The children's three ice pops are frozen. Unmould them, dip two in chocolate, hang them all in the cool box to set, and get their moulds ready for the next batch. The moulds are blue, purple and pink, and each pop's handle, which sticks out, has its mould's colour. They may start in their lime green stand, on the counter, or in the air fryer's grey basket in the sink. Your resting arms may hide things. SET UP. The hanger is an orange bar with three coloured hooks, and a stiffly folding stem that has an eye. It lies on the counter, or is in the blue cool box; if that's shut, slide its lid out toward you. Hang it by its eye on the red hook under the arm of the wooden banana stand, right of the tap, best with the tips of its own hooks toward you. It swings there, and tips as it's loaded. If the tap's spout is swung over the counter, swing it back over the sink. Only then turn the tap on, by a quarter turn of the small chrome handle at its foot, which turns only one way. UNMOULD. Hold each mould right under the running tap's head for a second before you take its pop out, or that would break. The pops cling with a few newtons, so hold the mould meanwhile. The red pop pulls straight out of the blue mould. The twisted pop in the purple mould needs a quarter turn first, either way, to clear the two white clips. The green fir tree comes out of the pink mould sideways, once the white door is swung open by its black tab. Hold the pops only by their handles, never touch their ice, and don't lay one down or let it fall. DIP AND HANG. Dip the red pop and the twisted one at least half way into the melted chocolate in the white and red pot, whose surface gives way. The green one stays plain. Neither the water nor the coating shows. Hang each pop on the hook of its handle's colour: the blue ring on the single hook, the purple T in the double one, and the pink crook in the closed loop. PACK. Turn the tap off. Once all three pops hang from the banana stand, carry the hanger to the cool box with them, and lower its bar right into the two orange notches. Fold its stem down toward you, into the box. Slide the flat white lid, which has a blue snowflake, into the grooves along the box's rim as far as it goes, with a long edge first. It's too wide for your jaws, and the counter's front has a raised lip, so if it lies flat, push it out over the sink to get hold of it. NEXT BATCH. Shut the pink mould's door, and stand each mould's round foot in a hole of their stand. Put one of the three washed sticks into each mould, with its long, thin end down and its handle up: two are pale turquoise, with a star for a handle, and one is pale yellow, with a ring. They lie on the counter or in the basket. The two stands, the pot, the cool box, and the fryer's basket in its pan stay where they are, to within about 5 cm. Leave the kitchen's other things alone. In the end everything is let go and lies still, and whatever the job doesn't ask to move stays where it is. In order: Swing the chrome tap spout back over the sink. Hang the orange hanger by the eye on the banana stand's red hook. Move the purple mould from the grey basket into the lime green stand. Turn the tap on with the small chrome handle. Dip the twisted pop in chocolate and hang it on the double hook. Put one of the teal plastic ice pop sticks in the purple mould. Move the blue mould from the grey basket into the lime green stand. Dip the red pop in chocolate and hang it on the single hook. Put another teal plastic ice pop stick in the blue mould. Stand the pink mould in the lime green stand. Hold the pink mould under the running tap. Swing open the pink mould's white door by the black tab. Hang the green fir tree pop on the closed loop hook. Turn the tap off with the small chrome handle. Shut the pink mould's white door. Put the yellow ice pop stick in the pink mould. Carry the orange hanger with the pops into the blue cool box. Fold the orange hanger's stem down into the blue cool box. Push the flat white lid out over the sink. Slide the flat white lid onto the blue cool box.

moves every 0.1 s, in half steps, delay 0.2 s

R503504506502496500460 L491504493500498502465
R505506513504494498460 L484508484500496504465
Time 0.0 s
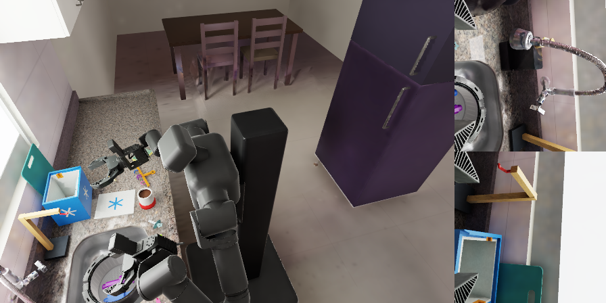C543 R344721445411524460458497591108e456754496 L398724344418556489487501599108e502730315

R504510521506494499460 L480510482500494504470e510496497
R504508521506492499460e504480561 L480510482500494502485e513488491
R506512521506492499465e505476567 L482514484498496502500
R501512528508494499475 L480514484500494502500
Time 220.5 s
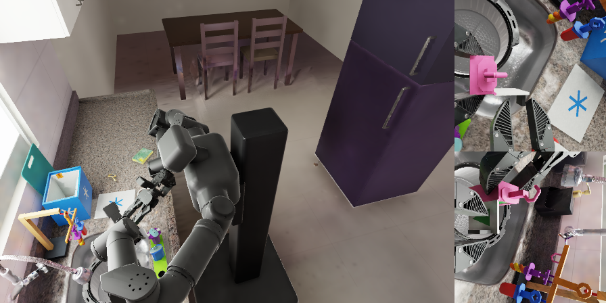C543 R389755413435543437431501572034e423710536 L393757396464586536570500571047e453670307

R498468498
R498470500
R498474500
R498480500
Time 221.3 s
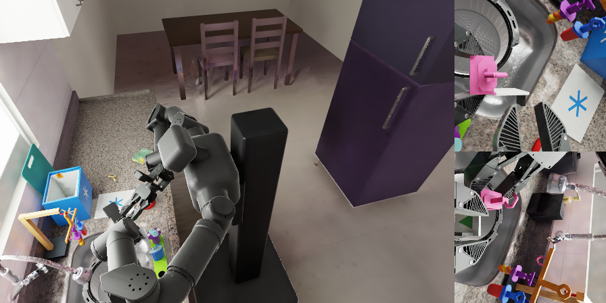C543 R389746412439543434427502568034e422704538 L393757396464586536570500571047e453670307

R495488493500466502506 L492500501500530500490
R488492499500466504500 L482496498500534502490
R488492499502468502500 L482494502500532502490
R488494501502482502500 L486496501500518502490
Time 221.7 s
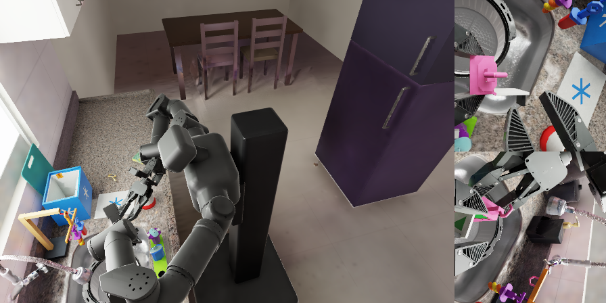C543 R390744410453543423415502553038e425695543 L394758396469586540578499563047e453669307

R488492499500484502500 L488496501500518502490
R498494496500476500500 L490496503500524500490
R490494499500478502500 L488496503500520500490
R490494497500480504500 L488498503500520502490
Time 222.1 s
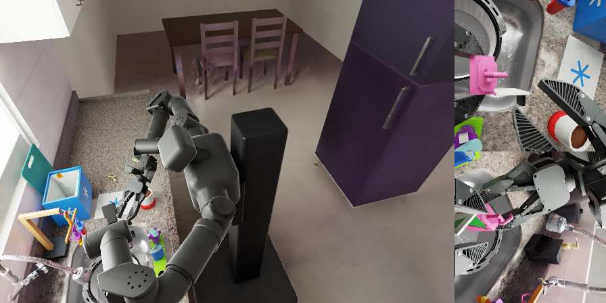C543 R390743409471543415406502533040e427691545 L392758396478586546589499545047e451669308

R492494497500478502500 L490498503500522502490
R494492495500476502500 L490498503500522502490
R492494497500486502500 L492498501500514502490
R492496495500486502500 L492498501500514500490
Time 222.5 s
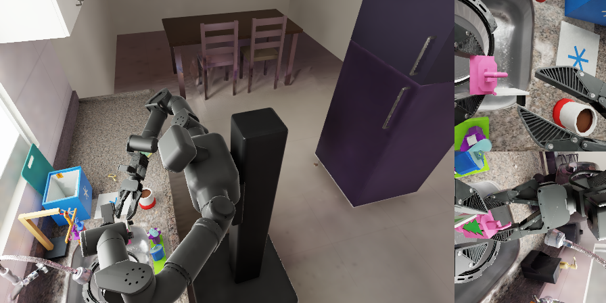C543 R389742409486543411401501516040e426690544 L391758397486586549595499530047e450668310

R499496494500480500500 L492498503500520500490
R495494493500478500500 L488498503500522502490
R494494495500486502500 L492498501498512502490
R492496497 L492498503498512500490
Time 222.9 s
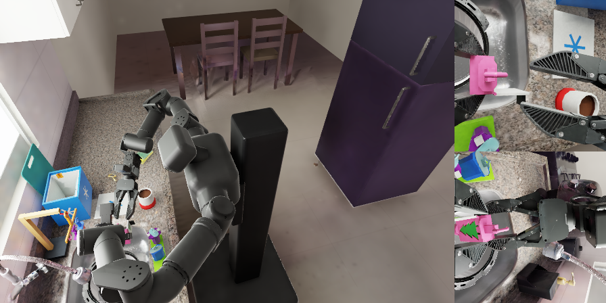C543 R389742408496543410400501505040e425690543 L390758398491586551598499519047e448668311

L493498505500520500490
L490498503500522502490
L494502501500514500490
L496500502
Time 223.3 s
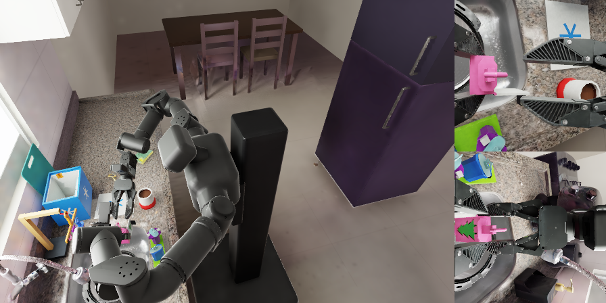C543 R388741408501543410400501499040e423691542 L389757398498586551600499504047e446667312

hold
hold
hold
R501510486
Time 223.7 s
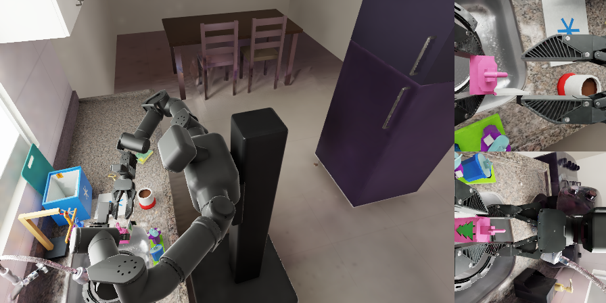C543 R388741408501543410400501499040e423691542 L389758399501586551600499500047e445667313

R503518476498500498500
R506520481
R504518484
R502512482
R502512484
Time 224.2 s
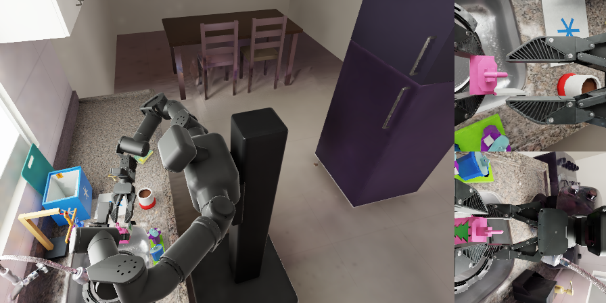C543 R388743404502542409400501499040e421694540 L389757399501586551600499500047e445667313

R501510488
R501510488
R501510486
R501512488
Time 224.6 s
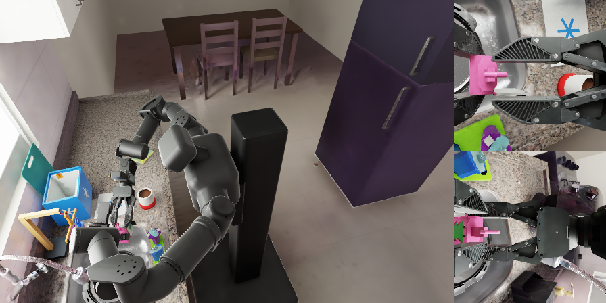C543 R389745401502542409400501499040e418696538 L389757399501586551600499500047e445667313

R501508492
R500506498500500500460
R500504500500500500460
R502504502500500498471
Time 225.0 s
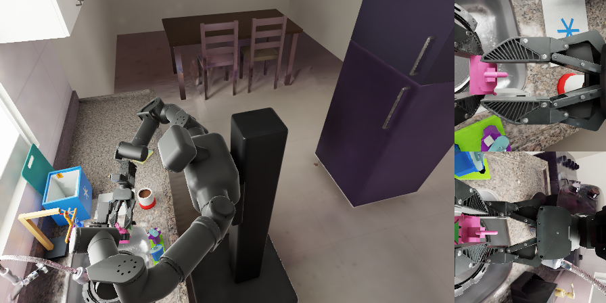C543 R389746399502542409400501499035e417698536 L389757399501586551600499500047e445667313

R502504502502502498487
R502504502502502500487
R500504502500500500487
R500504502
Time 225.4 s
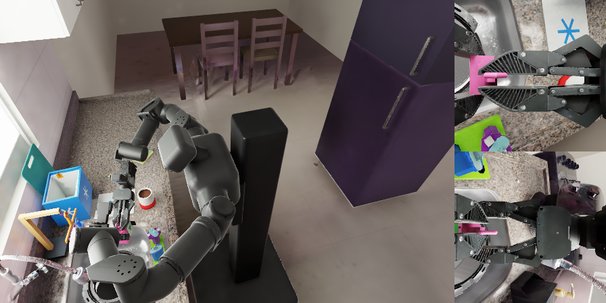C543 R389746399501542409400501499014e417698536 L389757399501586551600499500047e445667313

R500504502
R500504502
hold
hold
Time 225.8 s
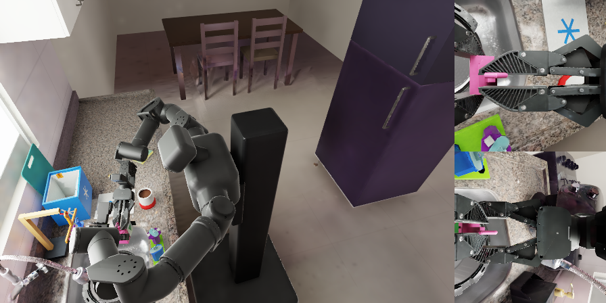C543 R389746399502541409400501499014e417698536 L389757399501586551600499500047e445667313

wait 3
R499500526
R499500546
R499500550
R501498532
R502464522
R502438520
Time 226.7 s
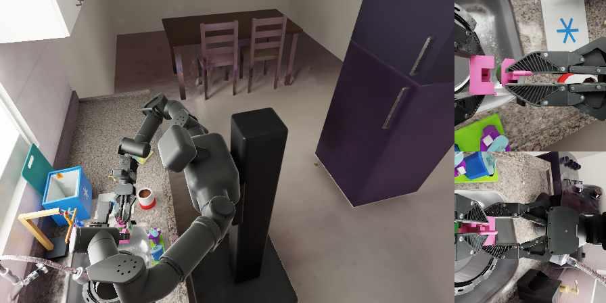C543 R388746407501543410400502500014e422694541 L389757399501586551600499500047e445667313

R495450512
R496476500
R500490496
R502490496
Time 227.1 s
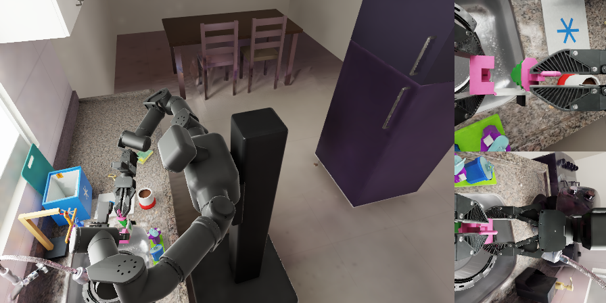C543 R388740410501543410400502500014e425689544 L389757399501586551600499500047e445667313

R502490496
R500490496
R500492498
R500494498
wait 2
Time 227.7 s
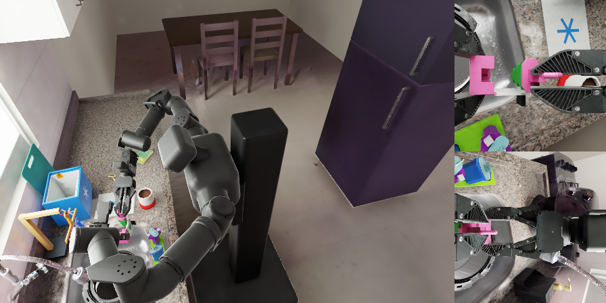C543 R389739410501542409400501499014e425689544 L389757399501586551600499500047e445667313

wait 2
L503500488500498500490
L509500477500494502490
L513502473500494500490
L517500476500496500490
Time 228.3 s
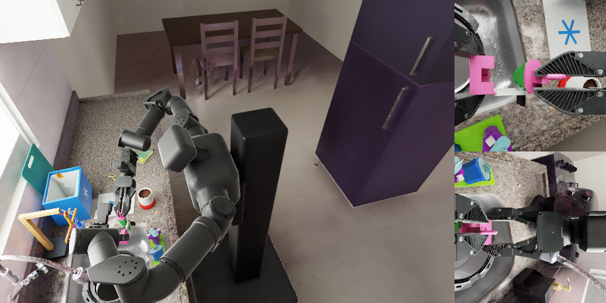C543 R389739410501542409400501499014e425689544 L389757397500586551600500502047e446667312

L515500475500496500490
L512500479500496500490
L512500479500496500490
L512500477500494500490
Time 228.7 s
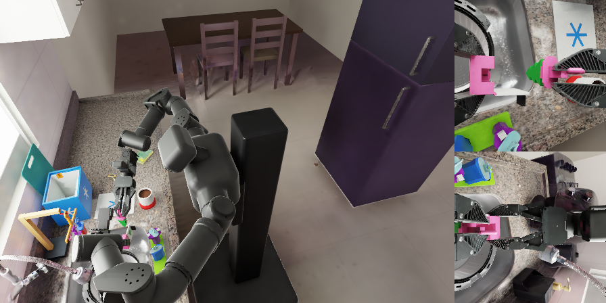C543 R389739410501542409400501499014e425689544 L391757392497586551600500506047e451667309

L513500475
L512500477500496500490
L512500479500496500490
L512500483
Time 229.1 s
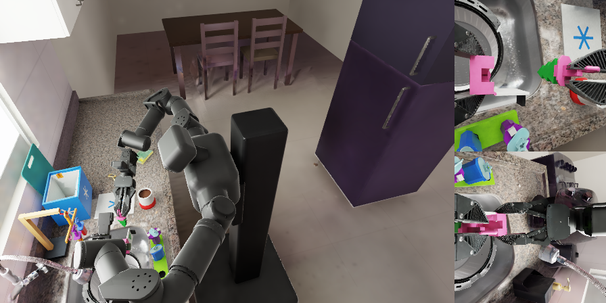C543 R389739410501542409400501499014e425689544 L393757386495586551600500509047e456668306

L509500487500498500490
L509500489500496500490
L509500487
L509500489
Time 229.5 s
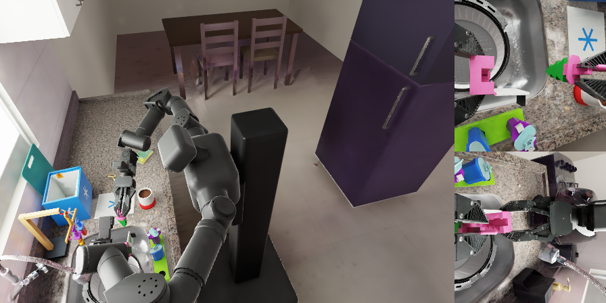C543 R389739410501542409400501499014e425689544 L394757383494586550599500512047e460668304

L509500491500498500490
L509500493
L507500493
L507500495502498498490
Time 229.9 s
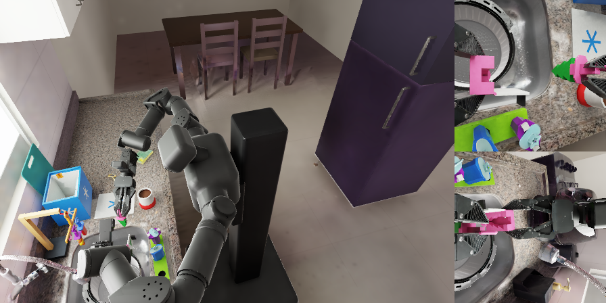C543 R389739410501542409400501499014e425689544 L395757380493586550599500514047e463668302

L506500497
L506500497
L506500497
L504500496500500500490
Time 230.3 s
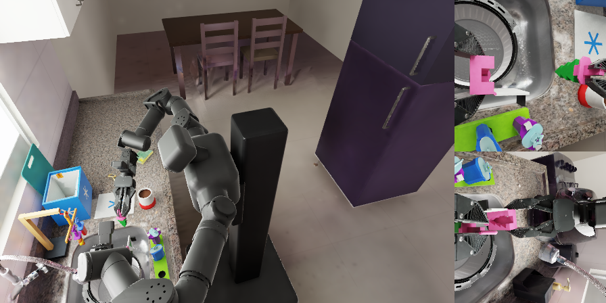C543 R389739410501542409400501499014e425689544 L396757378492586550599500516047e465669301

L506500497
L506500497500498500490
L506500497
L506500497
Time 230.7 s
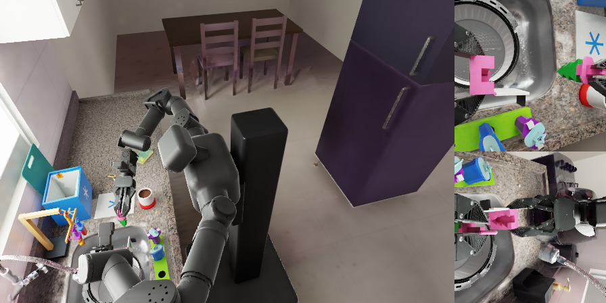C543 R389739410501542409400501499014e425689544 L397757377492586550599500516047e466669301

L506500497
L504500496
L504500498500500500490
L504500498
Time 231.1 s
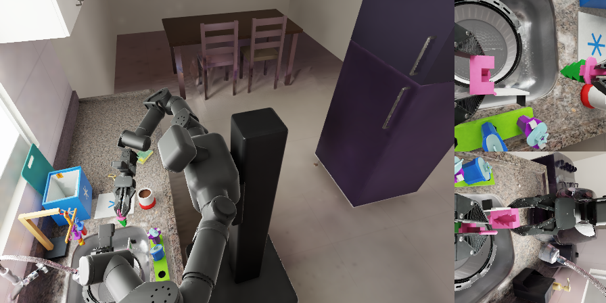C543 R389739410501542409400501499014e425689544 L397757375492586550599500517047e468669300

L504500500
L504500502
L504502502
L504502502
